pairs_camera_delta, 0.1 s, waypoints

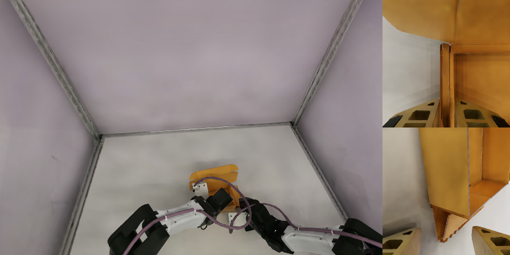R 213 338 844, -23 -4 97, -10 -99 -6, 42. L 40 326 853, -9 16 98, 98 -17 12, 9. Camera 884, -3 -68 -73

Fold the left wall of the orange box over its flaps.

R: position x=-8 y=-17 z=+2 rotation rx=+2.0 ry=-1.7 rz=+0.8 grip=-1 | L: position x=+0 y=+0 z=+0 rotation rx=+0.0 ry=+0.1 rz=+0.2 grip=-2
